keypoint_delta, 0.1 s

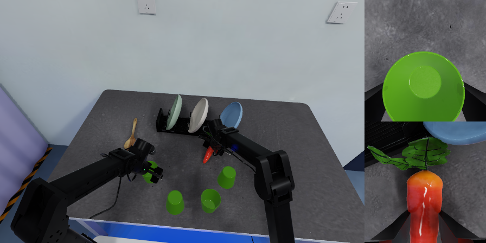R 165 775 555, -6 91 42, 88 24 -41, 30. L -126 734 401, 19 91 36, 88 0 -47, 73. Camera 798, 2 72 69, 100 -2 0

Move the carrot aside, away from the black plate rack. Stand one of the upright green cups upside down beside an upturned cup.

R500479476515505494488497507 L500478499488499507517501491
